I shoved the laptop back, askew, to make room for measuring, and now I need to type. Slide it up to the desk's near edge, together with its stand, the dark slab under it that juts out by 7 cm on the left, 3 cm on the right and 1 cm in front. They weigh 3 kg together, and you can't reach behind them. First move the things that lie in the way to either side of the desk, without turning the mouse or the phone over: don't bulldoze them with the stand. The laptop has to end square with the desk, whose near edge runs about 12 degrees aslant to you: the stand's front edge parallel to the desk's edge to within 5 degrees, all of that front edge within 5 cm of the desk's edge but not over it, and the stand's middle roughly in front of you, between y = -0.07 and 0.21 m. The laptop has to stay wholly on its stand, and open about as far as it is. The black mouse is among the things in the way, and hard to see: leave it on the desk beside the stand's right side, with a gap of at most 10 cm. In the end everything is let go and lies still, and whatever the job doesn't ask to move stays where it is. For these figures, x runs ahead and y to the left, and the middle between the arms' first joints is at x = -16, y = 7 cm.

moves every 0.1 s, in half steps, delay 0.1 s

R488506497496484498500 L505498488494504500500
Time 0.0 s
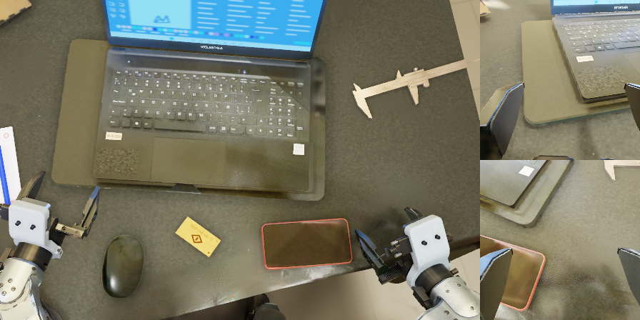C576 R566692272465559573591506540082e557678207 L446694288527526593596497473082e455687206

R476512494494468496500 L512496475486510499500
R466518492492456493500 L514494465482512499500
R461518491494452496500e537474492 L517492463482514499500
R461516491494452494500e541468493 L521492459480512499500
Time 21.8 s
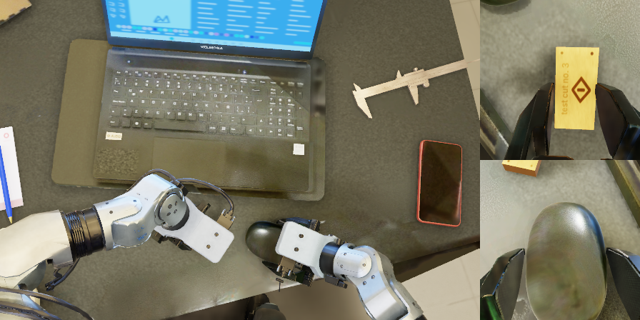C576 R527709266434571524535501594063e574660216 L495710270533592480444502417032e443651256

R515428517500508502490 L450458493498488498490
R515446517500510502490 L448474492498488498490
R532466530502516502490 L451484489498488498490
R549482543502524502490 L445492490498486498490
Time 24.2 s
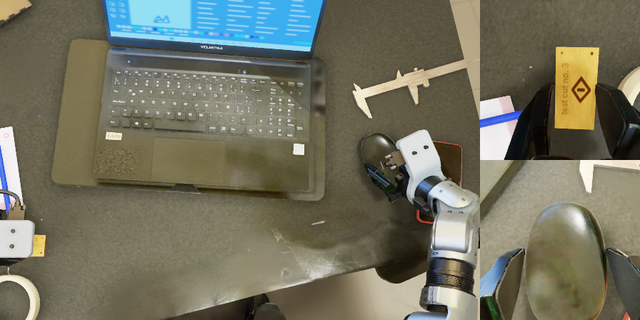C576 R573706300467572561589503546063e570659233 L427706265539592502501502400032e418637227

R501510508 L494520498
R501510508 L494518498
R499510508 L494518496
R499508508 L494518496e498518498
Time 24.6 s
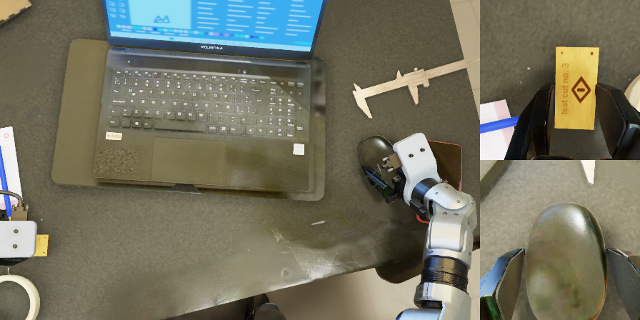C576 R574710300467572561589502545063e568660234 L427709266540592502501502400032e419639228

R499506508 L492516495e498516496
R500502506 L492504505
L493498508
L494500502
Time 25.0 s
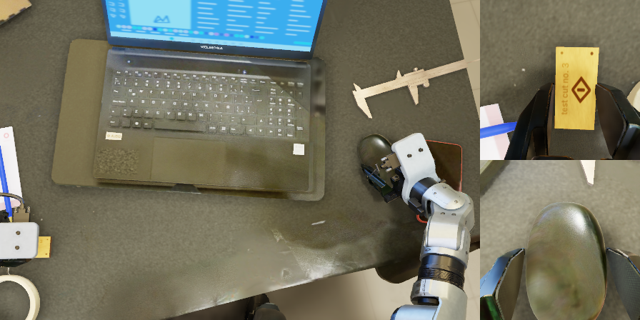C576 R574711301467571562589502546063e567661235 L427711265540591502502502400032e418641228

L494500498
L494500496
L494500498
L494500498
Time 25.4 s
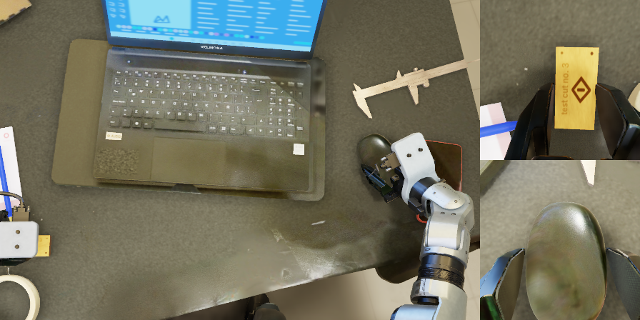C576 R574711301467571562589501546063e567661235 L427711266540592502502502400032e418641228

L496500498
hold
hold
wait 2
R500500500500500502520 L500500500500500500517
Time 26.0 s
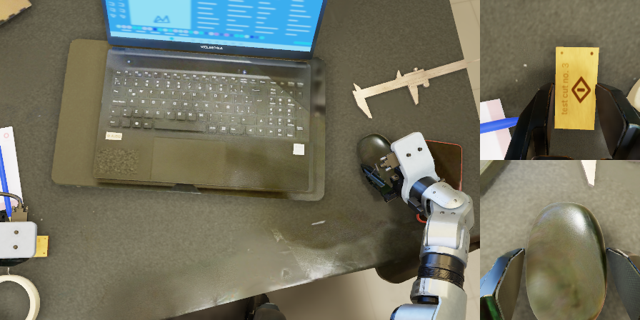C576 R573711302467571562589501546063e567661235 L427711265539592503503502400032e418641228

R500500500500500502520 L500500500500500500517
R500500500500500500517 L500500500500500500515
R498494504 L500500500
R498494506
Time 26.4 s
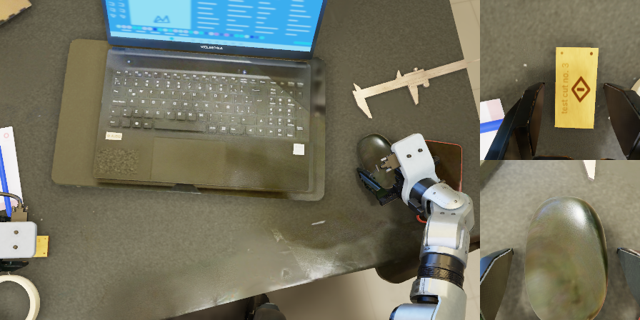C576 R574711301467572561589502546081e567661236 L427711265539592503503502400048e418641228

R502496502
R504498500
R502480502 L500472500
R502464502 L500446500
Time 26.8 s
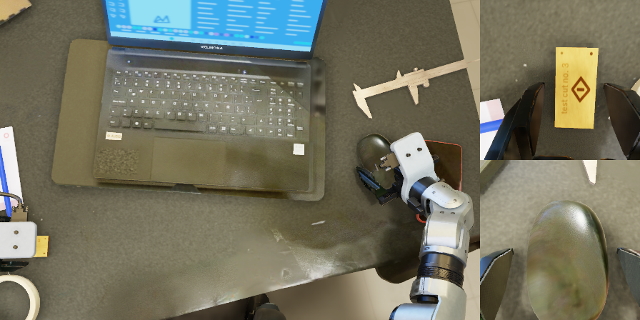C576 R574711301467572561589501546081e567660235 L426710265539592502502502400048e418640227

R498450500 L505426512496490498500
R496448502 L516426527495480492500
R492446503500504504500 L519448541493466487500
R490446503500506506500 L519468549491458485500
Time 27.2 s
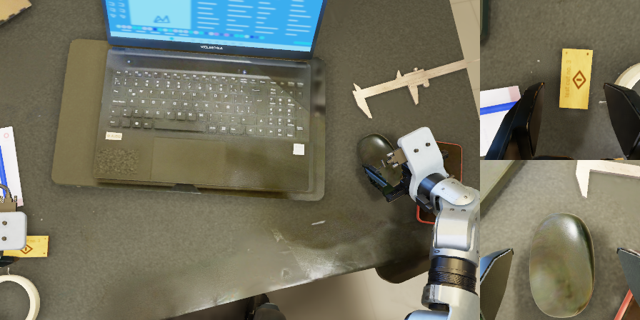C576 R574703301467572561589501546081e570658233 L426699267539592503508499400048e418636226

R479454507497514510500 L518486555491454483500
R471464508493520514500 L514492557491452483500
R463478509493524518500 L512494557493452483500
R461486509493526518500 L514494559493452481500
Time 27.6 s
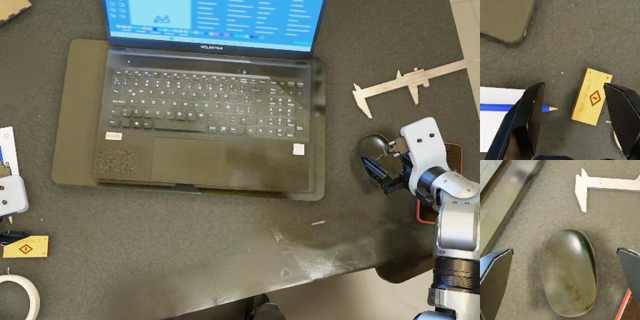C576 R571696302469572562592506539081e571656233 L429698275545589508532492406048e419638230

R463494509495526518500 L514492559495452482500
R463494511495526518500 L514492559497452482500
R463494513495524518500 L512492557499452482500
R463494513497524518500 L514494559499452482500
